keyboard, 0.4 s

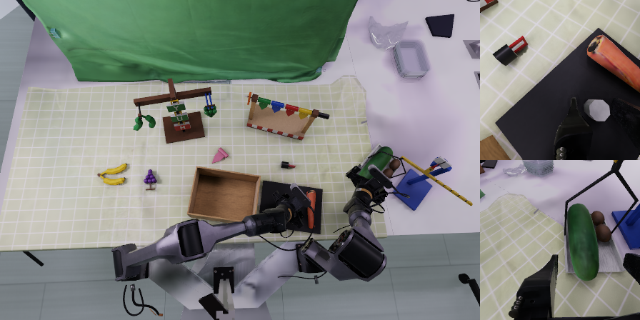R 518 964 252, 53 59 61, 72 6 -69, 94. L 248 1017 155, 43 85 31, 60 -1 -80, 49. Camera 1045, 5 95 30, 100 -6 0

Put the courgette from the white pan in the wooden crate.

R> d19 f28 w20 k2 x15 L> a22 r75 w7 i1 q2 l2
